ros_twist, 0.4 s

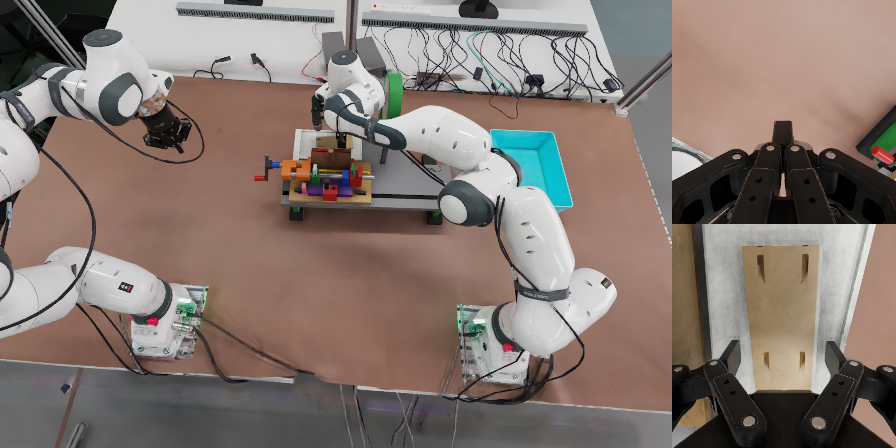R 585 6 146, 0 0 -100, 99 13 0, 78. L 397 460 318, 0 -1 -100, 58 -81 1, 1. Camera -163 -22 1113, 41 2 -91, 7 -100 1

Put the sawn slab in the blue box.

right_twist: {linear: {x: 0.001, y: 0.000, z: -0.010}, angular: {x: 0.00, y: 0.00, z: 0.00}}
right_gripper: {position: 0.078}
left_twist: {linear: {x: 0.000, y: 0.000, z: 0.000}, angular: {x: 0.00, y: 0.00, z: 0.00}}
left_gripper: {position: 0.000}
